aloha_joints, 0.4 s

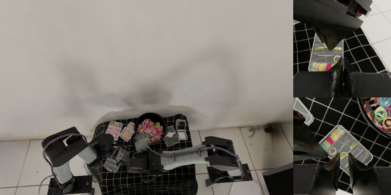R joints 86 118 81 -33 35 57, 99 31 42, 59 25 -77, 39 -92 0, 17. L joints -53 108 17 65 55 21, 81 74 26, -34 -91 -24, -94 35 1, 1. Camera -137 14 993, 54 -2 -84, -7 -100 -2
[-0.919, 1.881, 0.302, 1.130, 0.961, 0.369, 0.01, 1.506, 2.051, 1.407, -0.572, 0.610, 1.000, 0.20]

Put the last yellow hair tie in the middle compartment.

[-0.919, 1.881, 0.302, 1.130, 0.961, 0.369, 0.00, 1.508, 2.079, 1.408, -0.574, 0.608, 1.001, 0.35]
